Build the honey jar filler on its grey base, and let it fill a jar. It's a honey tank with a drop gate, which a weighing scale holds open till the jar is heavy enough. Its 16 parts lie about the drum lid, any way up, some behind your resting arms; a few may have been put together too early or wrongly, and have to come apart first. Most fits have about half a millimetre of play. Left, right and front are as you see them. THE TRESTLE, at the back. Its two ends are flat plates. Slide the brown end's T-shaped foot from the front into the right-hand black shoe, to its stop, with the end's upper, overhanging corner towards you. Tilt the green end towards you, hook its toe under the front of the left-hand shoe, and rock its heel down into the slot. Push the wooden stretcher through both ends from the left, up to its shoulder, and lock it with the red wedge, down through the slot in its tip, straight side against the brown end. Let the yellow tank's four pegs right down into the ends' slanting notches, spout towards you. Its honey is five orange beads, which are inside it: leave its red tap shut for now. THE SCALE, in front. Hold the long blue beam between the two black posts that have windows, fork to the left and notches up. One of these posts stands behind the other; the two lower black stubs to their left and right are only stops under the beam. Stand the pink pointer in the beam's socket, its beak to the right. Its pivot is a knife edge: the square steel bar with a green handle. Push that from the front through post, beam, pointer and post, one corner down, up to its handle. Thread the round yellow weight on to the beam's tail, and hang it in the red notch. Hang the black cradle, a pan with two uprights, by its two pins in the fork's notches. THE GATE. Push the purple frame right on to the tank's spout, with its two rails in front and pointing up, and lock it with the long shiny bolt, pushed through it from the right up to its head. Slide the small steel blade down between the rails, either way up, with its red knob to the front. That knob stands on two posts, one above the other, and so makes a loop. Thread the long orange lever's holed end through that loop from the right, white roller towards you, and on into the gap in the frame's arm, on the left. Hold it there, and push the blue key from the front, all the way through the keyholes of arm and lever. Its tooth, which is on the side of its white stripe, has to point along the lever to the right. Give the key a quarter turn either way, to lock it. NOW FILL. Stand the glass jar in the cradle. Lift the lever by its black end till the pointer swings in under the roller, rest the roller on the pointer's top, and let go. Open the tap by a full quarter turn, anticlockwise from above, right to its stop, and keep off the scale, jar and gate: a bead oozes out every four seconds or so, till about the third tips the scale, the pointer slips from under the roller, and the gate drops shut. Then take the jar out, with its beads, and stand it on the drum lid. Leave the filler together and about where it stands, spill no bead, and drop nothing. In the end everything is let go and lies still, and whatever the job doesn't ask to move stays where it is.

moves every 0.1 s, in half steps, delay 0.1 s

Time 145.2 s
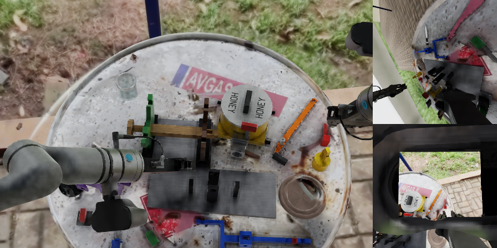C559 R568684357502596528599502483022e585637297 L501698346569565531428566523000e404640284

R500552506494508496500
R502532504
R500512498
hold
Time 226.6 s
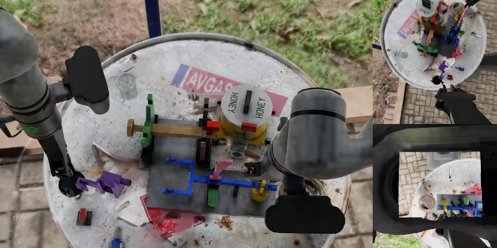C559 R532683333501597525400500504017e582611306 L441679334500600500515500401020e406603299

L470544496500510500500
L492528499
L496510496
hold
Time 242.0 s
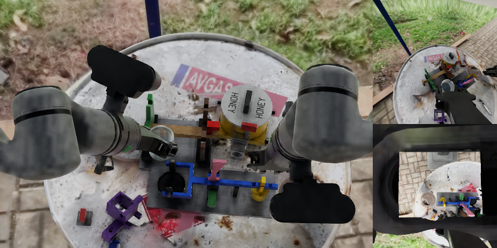C559 R532673333501597525400500504017e581605306 L488673341528586542583500444046e412616303

L514556475
L507532492
L508508496
L508496501
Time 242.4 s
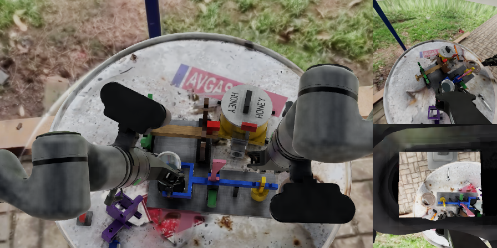C559 R532673333501597525400500504017e581605306 L489680338528586542582501443046e413621302

L506498500
L504498500
L504498500
L504498500
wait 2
L502498500502502498490
L502500498506502498490
hold
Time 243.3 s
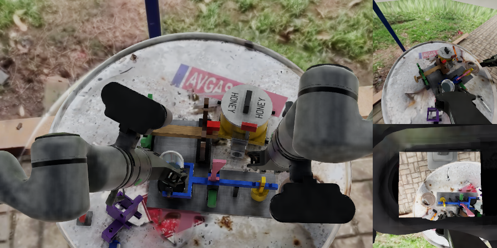C559 R532673333501597525400500504017e581605306 L490680338530585543582500442046e413621302

hold
L498510500
L498518500
L500524500500500504490
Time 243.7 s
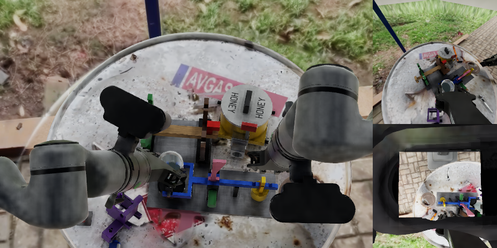C559 R532673333501597525400500504017e581605306 L490682338530585544582501442046e413623302

L500526500500500506490
L502526498500500506490
L502524500500500506490
L502514500
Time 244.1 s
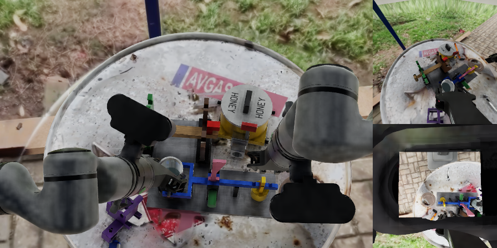C559 R532673333501597525400500504017e581605306 L490687338526586544582504442046e415626302

L502512500502500504490
L500514500
L502514500500500504490
L500512502
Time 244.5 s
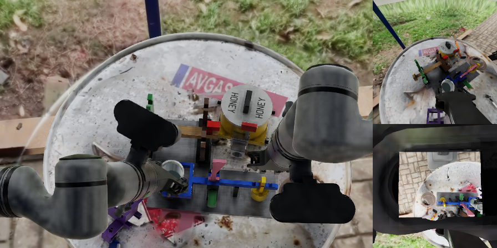C559 R532673333501597525400500504017e581605306 L490690338524586544582506443046e417627303

L502512500
L500514500
L500512498500500502490
L500506500e502496504
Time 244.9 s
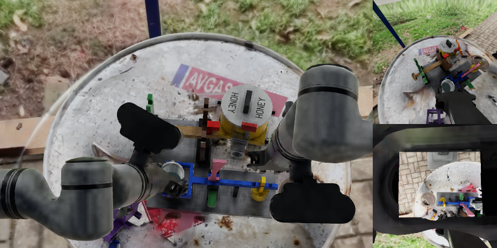C559 R532673333501597525400500504017e581605306 L490692338523587544582507443046e418628303

hold
hold
hold
L502500498
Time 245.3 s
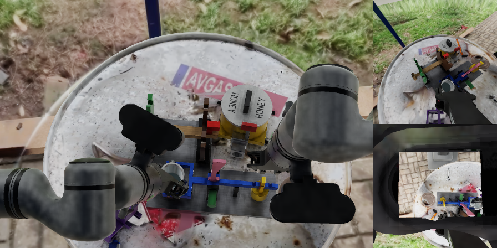C559 R532673333501597525400500504017e581605306 L490692338523587544582508443046e418628303

L504500500
L506500500
L506500500
L502502500500500494490
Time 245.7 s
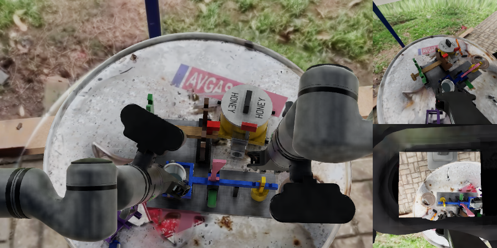C559 R532673333501597525400500504017e581605306 L491692338523587544582508443046e418628303

L498502500499500490490
L494502500499500490490
L496502500499500490490
L496502500500500492490
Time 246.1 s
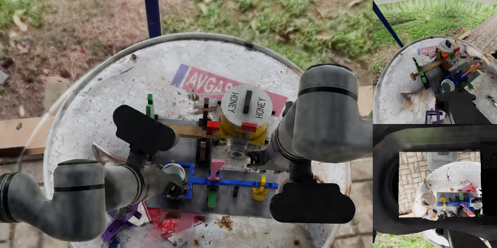C559 R532673333501597525400500504017e581605306 L490693338529585544582502442046e414629300

L494502500
hold
hold
hold
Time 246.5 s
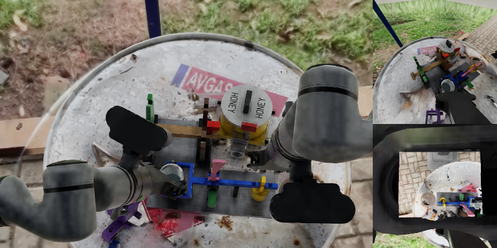C559 R532673333501597525400500504017e581605306 L490693338530585544582501442046e412630298

hold
L500500500500500500514
L500500500500500500511
L500500500500500500509
